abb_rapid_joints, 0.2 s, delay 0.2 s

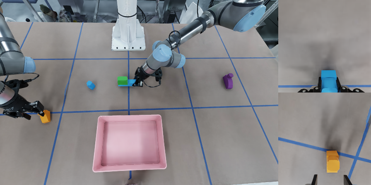R joints 59 -71 79 -59 120 213, 633 -485 78, 20 5 -98, -24 97 0, 60. L joints -29 -128 -75 -135 -117 -168, 422 30 21, -1 -42 -91, 100 -2 0, 31. Camera 807 6 707, -41 7 -91, 6 100 5
T_ROB_R: MoveAbsJ [58.6,-71.3,79.0,-58.6,120.4,213.2], vmax, fine, tool0;
T_ROB_R: g_MoveTo 59.8;
T_ROB_L: MoveAbsJ [-29.1,-128.3,-75.3,-135.3,-116.6,-168.3], vmax, fine, tool0;
T_ROB_L: g_MoveTo 31.2;

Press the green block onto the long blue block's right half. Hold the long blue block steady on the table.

T_ROB_R: MoveAbsJ [56.9,-72.8,79.1,-56.3,119.6,214.0], vmax, fine, tool0;
T_ROB_L: g_MoveTo 0.0;
